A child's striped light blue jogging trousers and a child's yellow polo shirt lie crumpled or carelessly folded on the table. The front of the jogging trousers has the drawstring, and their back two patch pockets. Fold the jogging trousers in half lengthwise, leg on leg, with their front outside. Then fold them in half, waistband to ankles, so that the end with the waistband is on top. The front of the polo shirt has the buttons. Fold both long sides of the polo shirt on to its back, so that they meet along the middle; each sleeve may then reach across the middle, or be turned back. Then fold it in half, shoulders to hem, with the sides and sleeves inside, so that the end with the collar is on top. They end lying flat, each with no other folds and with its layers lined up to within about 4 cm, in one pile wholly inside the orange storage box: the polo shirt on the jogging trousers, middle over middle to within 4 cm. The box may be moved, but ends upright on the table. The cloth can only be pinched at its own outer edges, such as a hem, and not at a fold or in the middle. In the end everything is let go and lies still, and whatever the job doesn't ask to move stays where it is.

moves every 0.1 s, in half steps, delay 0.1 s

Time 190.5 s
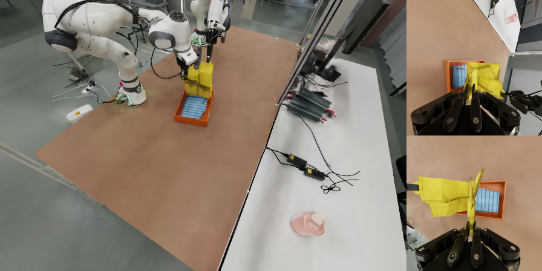C555 R476655459505597524489524404012e354579436 L510655505488574434489432427012e519582661

R497498507 L501494504
R499500506 L499496506
R499502506 L499498506
R499502506 L500498507
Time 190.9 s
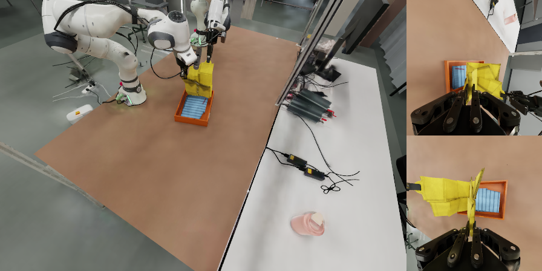C555 R476655459506597525489526404012e353580435 L511655505488573433489432427012e519582661

R499502503 L500498507
L500498507
L500498507
L500498507
L500498507
R494508477497502499490 L495510493
R488512455 L491522480
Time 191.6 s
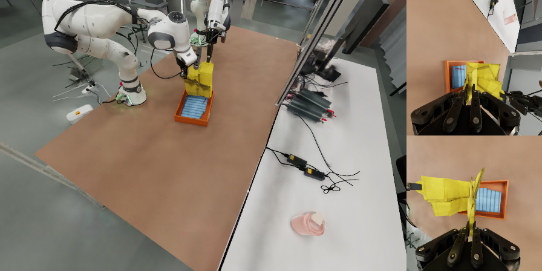C555 R476655460505596526489527404012e353580435 L511655505488573433489432427012e519582660

R479520417494502502490 L483542458497500499490
R471526384491502501490 L479560434
R466528360488502501490 L474578413492500503490
R465528351488502501490 L474590396491500504490
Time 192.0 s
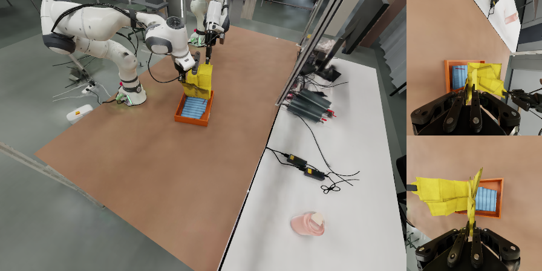C555 R473658451505596526488526404012e351581435 L508658503489574434488433427012e518585658

R469526361488504501490e484498511 L479610396491500504490
R473526370488504501490e491496508 L482624400491500504490
R480526394490504502490 L490634415492498503490
R487526411490504502490 L494640429491498501490
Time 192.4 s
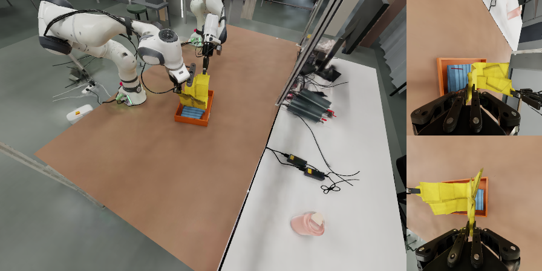C555 R468663434505597525486526404012e348582435 L504673493488573433488432428012e517597648

R494524431488504504490 L499632442493498500490
R498520445485504503490 L501622453493500500490
R504516461482502503490 L503606462493500500490
R507514471480502502490 L503594466494500499490
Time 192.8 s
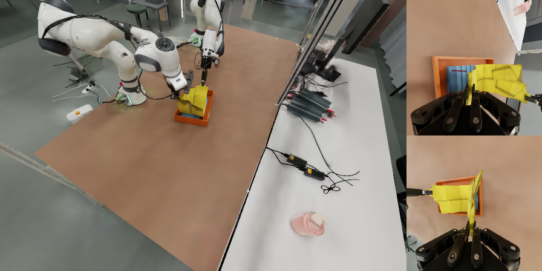C555 R466667427505597525484526405012e347583434 L503692488488572432489431429012e515612641

R507514483478502503490 L504584471
R508514490475502505490 L503578473494502499490
R505510489477502506490 L503556476493502497490
R504508485479504505490 L505536479493502497490
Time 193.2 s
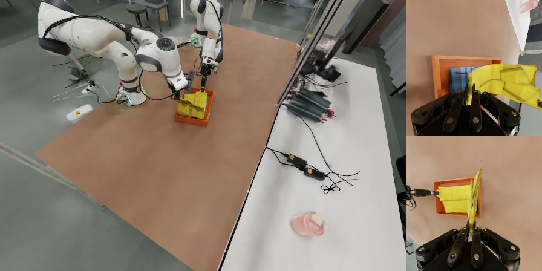C555 R467668428505597522485523404012e348583435 L503703486487572432490431428012e515621638

R502506479481504504490 L505520482493502497521
R502504474483504504490 L505512482496502498521
R502504474485504503490 L504510485496502498521
R502504474485504503490 L504512488496502498511
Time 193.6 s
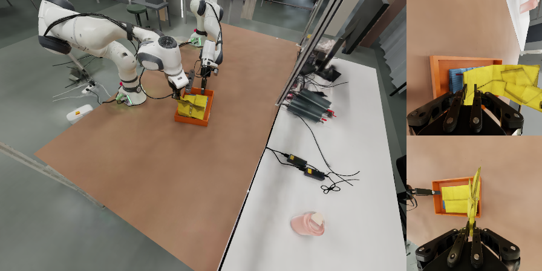C555 R467668428504598520485520403012e349582435 L503705485488571431490430429027e514624637

R500502478487504502490 L503516491
R499502484490502502490 L501516494
R496500491494502502490 L499510496
R497500495 L499502496
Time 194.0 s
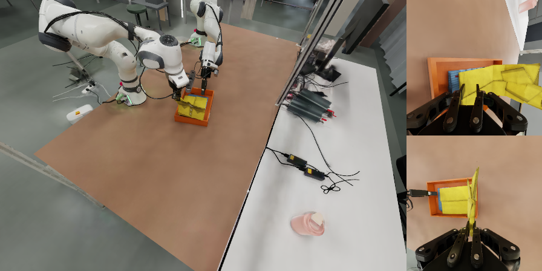C555 R468669426504599514483514402012e350580437 L504707484488571431489430430033e514626637

L499494498
L499492498
L498494501
R501500504 L498496504
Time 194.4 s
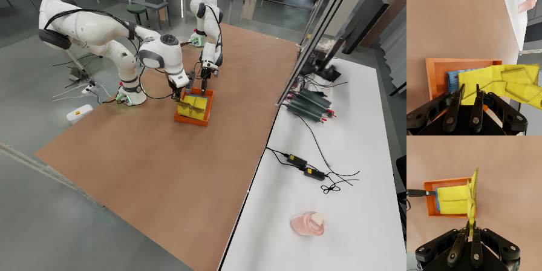C555 R467669425503599512483512402012e350578438 L504707483488570430489429431033e514628637

R501500504 L498498504
R501498504 L500480522
R501498504 L503458539
R501498504 L507442559
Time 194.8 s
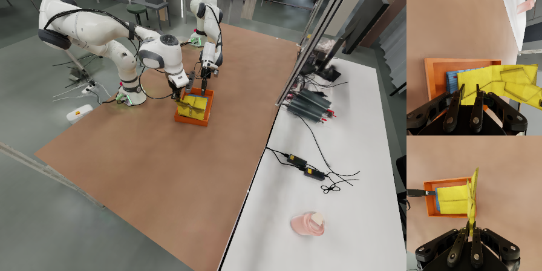C555 R467669425503599512483513402012e350578438 L504706483488569429489428432033e514626637

R501498504 L512430577
R501498504 L511446572508500502500
R501498504 L509466562508500502500
R501498504 L505488550508498502500
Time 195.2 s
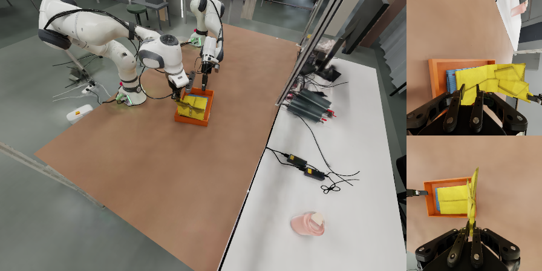C555 R467669425503599512483513402012e350579438 L505697487488568428488427433033e516617639

R501498504 L500502539507498503500
L499508530505498504500
L503506525505498504500
L503504522505498504500
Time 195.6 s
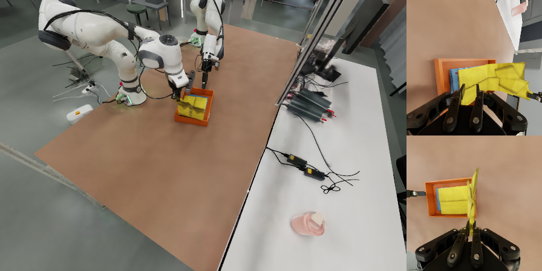C555 R467669425504599513483514402012e350579438 L505697490488569429487428432033e517612641

L503500518
L499498513
L497498507
L496502501
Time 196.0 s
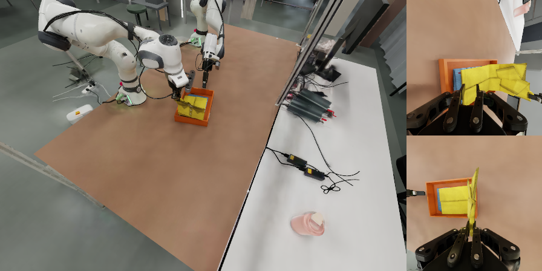C555 R467669426504599514483514402012e349580438 L506696492488570430488429431033e518610642

L496504498
L499504496
L499504496
L501504494
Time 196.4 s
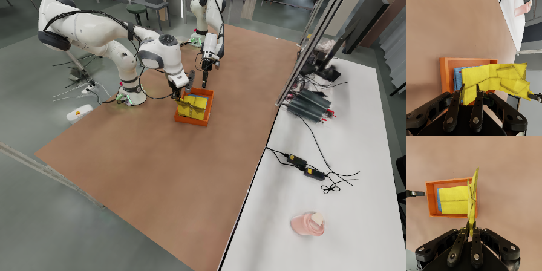C555 R467669426504599514483514402012e349580438 L505696493487570430489429430033e518609642

L501504494
L501504494
L501502494
L501502494
L501500494
R506498520492500503490 L514498513502502496508
R510496542485500503490 L524498532504504495508
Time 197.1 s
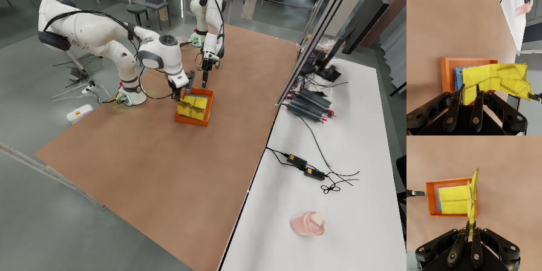C555 R467669426504599514483514402012e349579438 L505697493487571430489429430033e518609643

R515496575475500505490 L551494574510508490507
R521496597461502507490 L573490615517512486500
R522506606450504508490 L588482655522516482500
R522516606441506509490 L595476682525518480500
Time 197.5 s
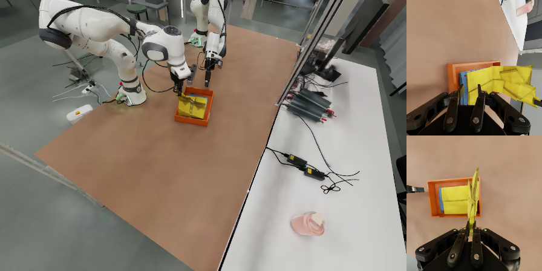C555 R469667437502600505482505402012e351577440 L512698498488573433485432428040e522605646

R523532601436506513490 L595472700528520478500
R523544596433508512490e617408623 L592476706530520479500
R528556590433508512490e639412637 L590478708530520479500
R530564586430508512490 L588482704528522478500
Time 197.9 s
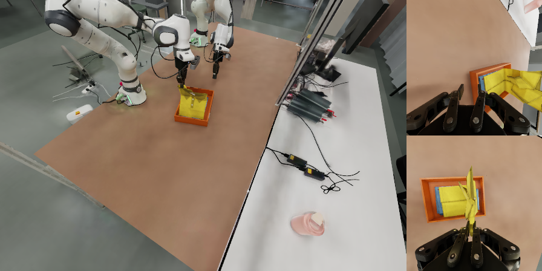C555 R471668455498598478478478405012e359569450 L528694520488582443474442423040e531590659

R530576579430506512490 L589484701527522479500
R534582577432506511490 L589484699527522479500
R536588570431506509490 L590484696526520482500
R540592565432506508490 L590482693526520482500
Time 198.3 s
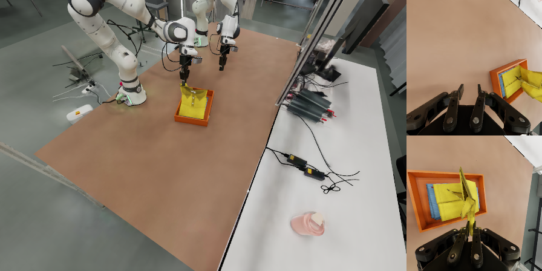C555 R472677470493586450476450417012e378560469 L542692545490589455460455420040e535578674

R539592553441506507490 L591482690527520483500
R535592547451506507490 L591482690527520483500
R529586538466504507490 L591480688526520485500
R526580533477504506490 L593480686525518483500
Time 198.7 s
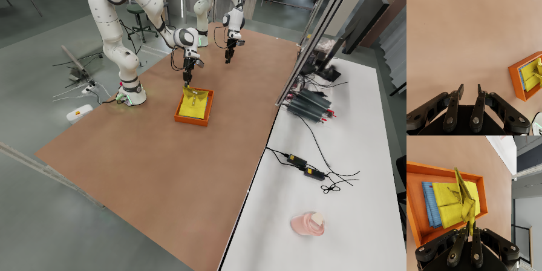C555 R475689479491570429475429433012e397561494 L557690570491594468449468420040e534570687

R521574530488504504490 L593480686526518485500
R517570527494504502490 L593480686527518483500
R513552518 L592480685527520483500
R508536512 L592480682527520483500
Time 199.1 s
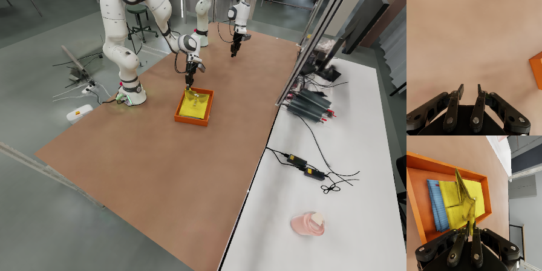C555 R477698483489565425476425439012e406566507 L571688594492598481439480423040e528564697

R506524505498502501528 L591480678527518486500
R503520505498502501528 L591480673525518487500
R502516503498502501528 L577482646521514488500
R501514502498502501518 L563486622519512489500
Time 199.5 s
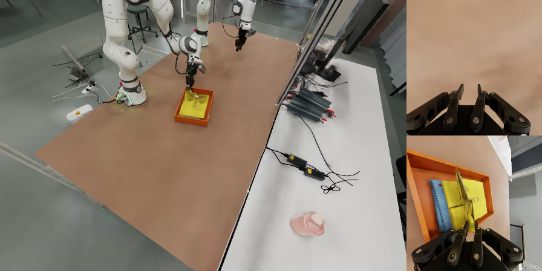C555 R478701484489565425475425439028e408568510 L584686616494600492431490429040e522561701

R502510499498500501505 L538490583515506490500
R502504499 L522494556512504489500
R503484515 L513496540509502489500
R504466531 L510496535509502489500
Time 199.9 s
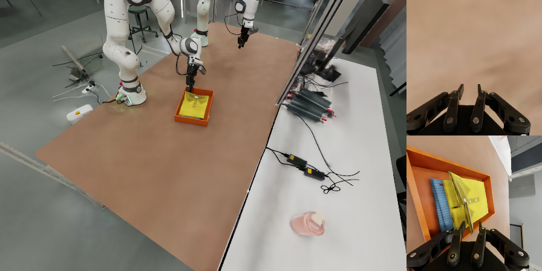C555 R478702485488564424476424440040e409569512 L590685625494600496428493431040e520560703

R505444550503500501500 L510496535508502490500
R506426561 L510494532508502490500
R507406570519496504500 L511494529506500491500
R507390573535492505500 L508494521504498492500
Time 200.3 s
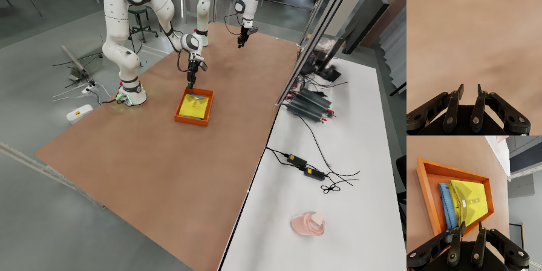C555 R480697492489564424474424440040e408569512 L590685627496600498427496432040e519560703

R507366573561486504500 L506496513
R505344570580482503500 L502500503
R498354553579482501500 L502502496
R493374536569484498500 L503504493
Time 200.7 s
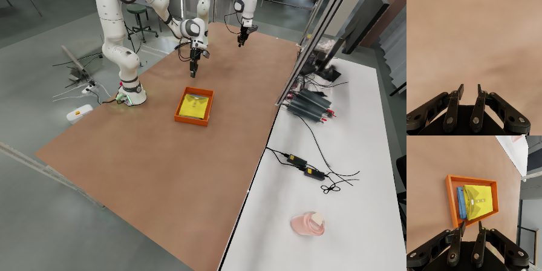C555 R485682505491581441479441422040e400563502 L590684630499600501427500431040e516559704

R485424513545488498500 L502506492
R478468503526492499500 L502506492
R478498500513494501500 L500506493
R482508498506494501500 L500504493
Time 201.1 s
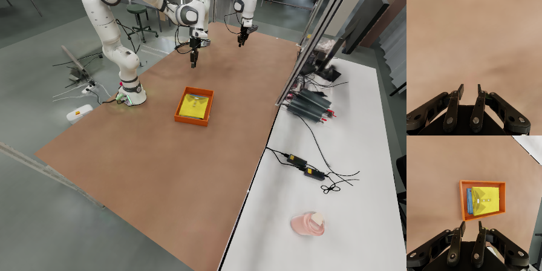C555 R485669509494592461481460410040e390559486 L591684630500600500428500431040e516559704

R486506497504494502500 L500504493
R489500495504494502500 L500504493
R491496497 L500504493
R493494497 L500504493
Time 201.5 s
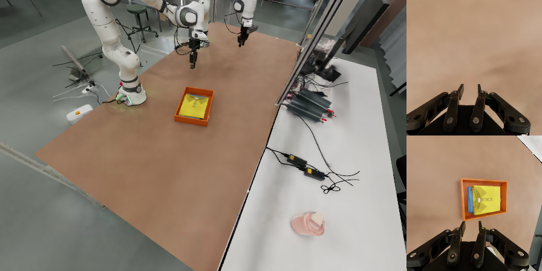C555 R484670509494592461483461409040e390559486 L591684630500600500428500431040e516559704

R493494497 L501504494
R493494497 L501502494
R494496499 L502500496
L502498496
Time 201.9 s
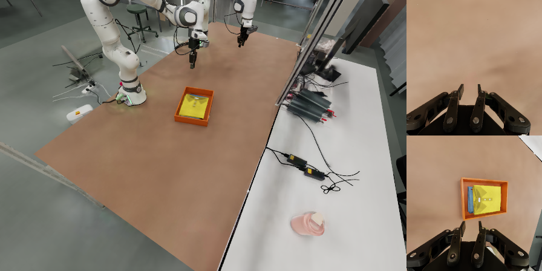C555 R484670508494593463484462409040e389559485 L590685629499600500428499431040e517559704

L503498498
hold
hold
R504502499
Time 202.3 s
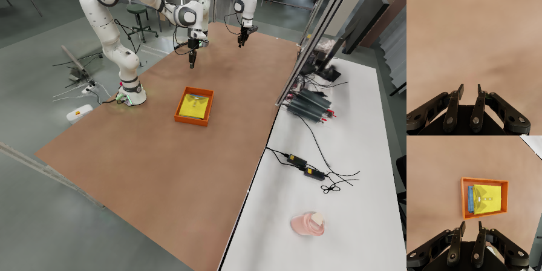C555 R483669508494593463484463408040e388559484 L591685629499600500428499431040e517560703

R504502499
R504502499
R504502499
R504502499
R504500499
R504500499
R504502499
R504500499
R504500499
R504500499
R504500499
R504500499
R504500499
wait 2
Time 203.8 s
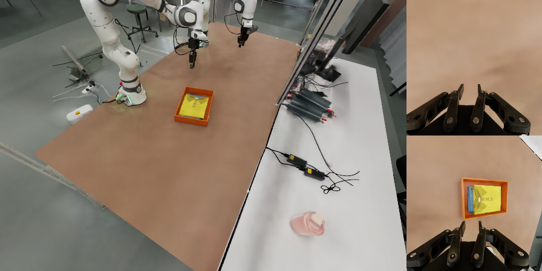C555 R483670508494593463484462409040e389559484 L591685629499600500428499431040e517560703

done
